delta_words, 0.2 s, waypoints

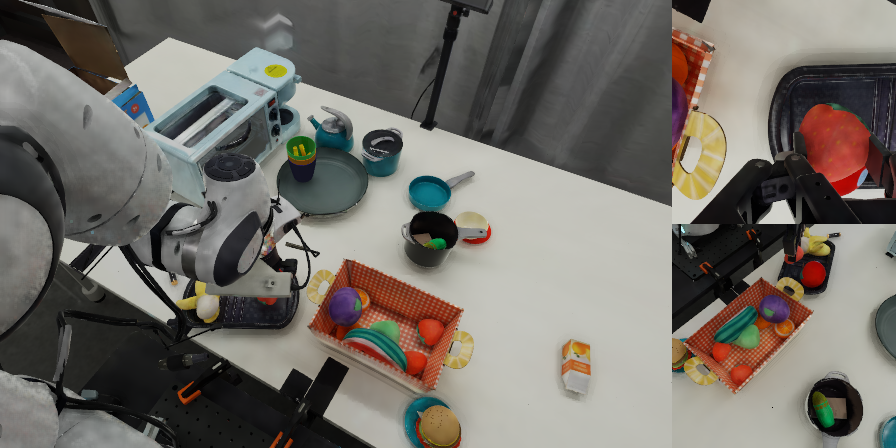R -139 745 402, 1 100 0, -100 1 4, 45. Camera 871, 0 80 60, 100 0 0

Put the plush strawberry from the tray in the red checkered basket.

R right 37 up 50 near 11 cw 3 close 41
